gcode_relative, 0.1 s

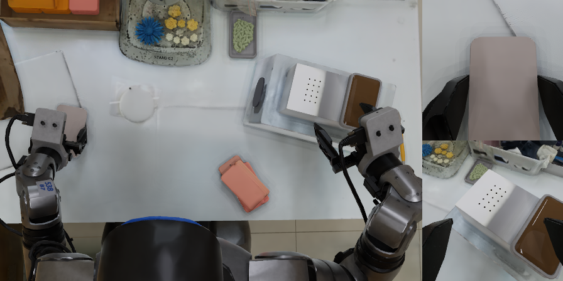R 227 -273 203, 73 32 -61, 39 -92 -1, 82. L 227 208 14, 59 -13 -79, -19 -98 2, 59. Camera 150 -4 888, 6 -8 -99, 0 -100 8

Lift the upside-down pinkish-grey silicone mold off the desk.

T2 G91 G1 X0.2 Y-2.5 Z9.1 A-0.8 B-0.7 C-0.5 S48.9
